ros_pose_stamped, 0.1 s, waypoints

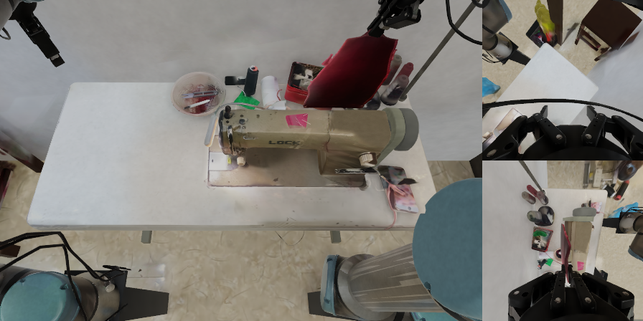R 506 -277 418, -1 26 -97, -100 0 1, 9. L 520 429 333, 0 0 -100, 77 64 0, 87. Camera 2 5 853, 43 -1 -90, 0 -100 1
right_pose: {position: {x: 0.5059, y: -0.2773, z: 0.4179}, orientation: {x: -0.702, y: 0.700, z: 0.096, w: 0.091}}
right_gripper: {position: 0.0088}
left_pose: {position: {x: 0.5198, y: 0.4292, z: 0.3327}, orientation: {x: -0.427, y: -0.904, z: 0.000, w: 0.001}}
left_gripper: {position: 0.0871}

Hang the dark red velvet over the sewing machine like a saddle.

right_pose: {position: {x: 0.4809, y: -0.2772, z: 0.3929}, orientation: {x: -0.702, y: 0.700, z: 0.094, w: 0.091}}
right_gripper: {position: 0.0000}
left_pose: {position: {x: 0.5201, y: 0.4295, z: 0.3323}, orientation: {x: -0.430, y: -0.903, z: 0.004, w: -0.001}}
left_gripper: {position: 0.0876}
